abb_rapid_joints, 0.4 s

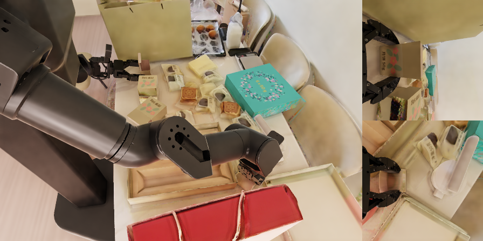R joints -53 -16 61 -36 -27 46 25, 556 -215 22, 23 16 -96, 60 -80 1, 47. L joints 27 16 1 -40 36 -63 -29, 187 418 48, 97 2 -25, 2 -100 0, 86. Camera 243 -513 838, 9 59 -80, 99 -15 0
T_ROB_R: MoveAbsJ [-52.7,-15.6,60.9,-36.2,-27.0,45.7,25.0], vmax, fine, tool0;
T_ROB_R: g_MoveTo 47.1;
T_ROB_L: MoveAbsJ [27.3,15.8,1.4,-40.4,36.4,-63.3,-28.5], vmax, fine, tool0;
T_ROB_L: g_MoveTo 86.0;

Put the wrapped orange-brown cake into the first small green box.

T_ROB_R: MoveAbsJ [-51.8,-20.6,60.2,-47.3,-29.1,51.0,23.9], vmax, fine, tool0;
T_ROB_R: g_MoveTo 43.5;
T_ROB_L: MoveAbsJ [34.7,18.2,0.9,-53.4,33.8,-58.5,-20.9], vmax, fine, tool0;
T_ROB_L: g_MoveTo 81.1;
